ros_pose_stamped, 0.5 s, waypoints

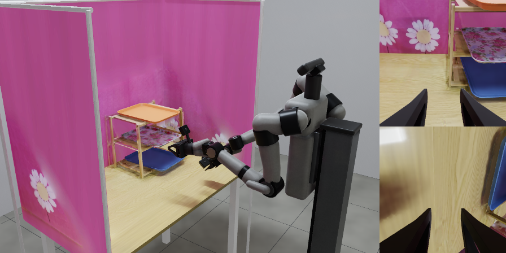R 559 -30 90, 62 3 -78, 78 3 62, 33. L 611 160 250, 98 2 -17, 2 -100 0, 36. Base. Camera -479 1435 965, 57 -74 -34, -79 -61 0
right_pose: {position: {x: 0.5592, y: -0.0301, z: 0.0900}, orientation: {x: 0.652, y: 0.682, z: 0.240, w: 0.227}}
right_gripper: {position: 0.0334}
left_pose: {position: {x: 0.6114, y: 0.1604, z: 0.2497}, orientation: {x: -0.766, y: -0.007, z: -0.643, w: 0.006}}
left_gripper: {position: 0.0363}
base: {forward: 0.0000, left: 0.0000, turn_left: 0.000}

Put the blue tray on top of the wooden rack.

right_pose: {position: {x: 0.5593, y: -0.0303, z: 0.0899}, orientation: {x: 0.653, y: 0.682, z: 0.240, w: 0.226}}
right_gripper: {position: 0.0337}
left_pose: {position: {x: 0.6114, y: 0.1606, z: 0.2497}, orientation: {x: -0.766, y: -0.007, z: -0.643, w: 0.006}}
left_gripper: {position: 0.0373}
base: {forward: 0.0237, left: -0.0042, turn_left: 0.000}
